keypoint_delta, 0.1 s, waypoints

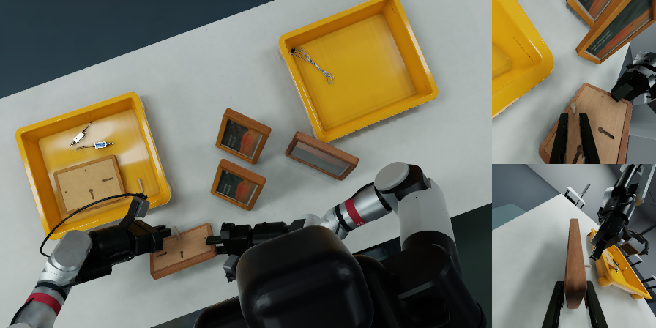R -95 1218 -149, -93 33 -12, -30 -56 77, 21. L -216 1224 -112, 71 68 16, 70 -66 -27, 11. Camera 1294, -1 100 5, 100 1 0

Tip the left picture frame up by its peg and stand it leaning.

R515478524511494469522539443 L395481444489511506504495499
